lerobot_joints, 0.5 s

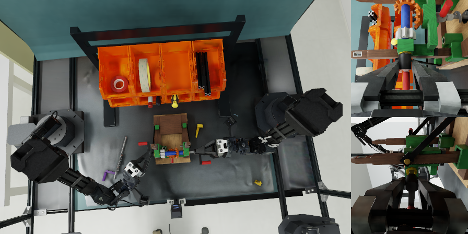R joints 39 15 61 41 -78 84, -131 -102 144, 0 100 -3, -5 -2 -100, 18. L joints -49 29 28 87 91 -58, -129 86 144, 69 -72 -1, -2 0 -100, 17. Camera -198 -10 1043, 22 -1 -98, -8 -100 0
{"right_j1.pos": 39.1, "right_j2.pos": 14.7, "right_j3.pos": 61.3, "right_j4.pos": 40.7, "right_j5.pos": -78.1, "right_j6.pos": 84.0, "right_grip.pos": 32, "left_j1.pos": -49.4, "left_j2.pos": 29.0, "left_j3.pos": 27.9, "left_j4.pos": 87.5, "left_j5.pos": 91.4, "left_j6.pos": -57.9, "left_grip.pos": 30}

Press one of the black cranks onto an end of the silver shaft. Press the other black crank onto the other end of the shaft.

{"right_j1.pos": 37.2, "right_j2.pos": 15.8, "right_j3.pos": 59.5, "right_j4.pos": 38.9, "right_j5.pos": -77.3, "right_j6.pos": 83.4, "right_grip.pos": 0, "left_j1.pos": -49.3, "left_j2.pos": 29.1, "left_j3.pos": 27.8, "left_j4.pos": 87.6, "left_j5.pos": 91.4, "left_j6.pos": -57.7, "left_grip.pos": 0}
